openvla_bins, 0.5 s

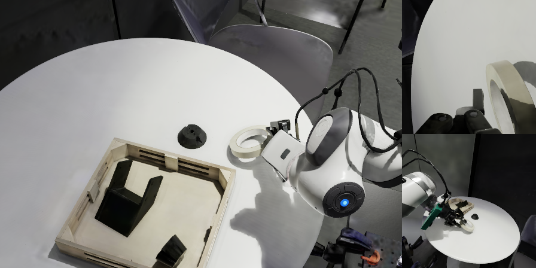R 165 14 1046, -19 -27 95, 12 95 29, 45. Camera 884, 0 -64 -77

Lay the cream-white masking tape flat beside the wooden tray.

131 146 126 127 128 128 147
